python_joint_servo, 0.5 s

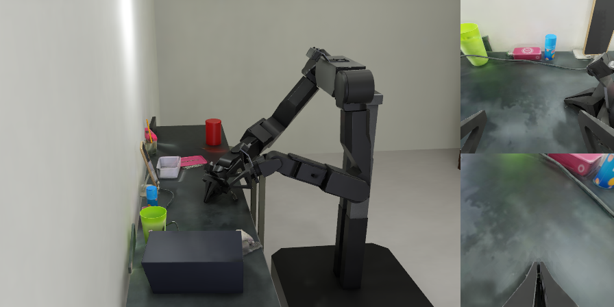R joints -39 -1 62 -58 -34 -3 29, 523 150 13, 54 59 -60, 74 -67 0, 3. L joints -2 -5 1 113 4 1 -43, 438 234 128, 92 2 -39, 1 -100 -2, 99. Camera 586 1792 799, -9 -94 -34, -100 9 0
right.servo_j([-0.685, -0.016, 1.079, -1.013, -0.601, -0.051, 0.503])
right.gripper.move(0.003)
left.servo_j([-0.038, -0.090, 0.021, 1.970, 0.074, 0.010, -0.759])
left.gripper.move(0.099)

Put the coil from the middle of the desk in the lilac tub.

right.servo_j([-0.683, 0.010, 1.071, -1.091, -0.601, -0.078, 0.562])
right.gripper.move(0.000)
left.servo_j([-0.044, -0.094, 0.025, 1.967, 0.079, 0.007, -0.751])
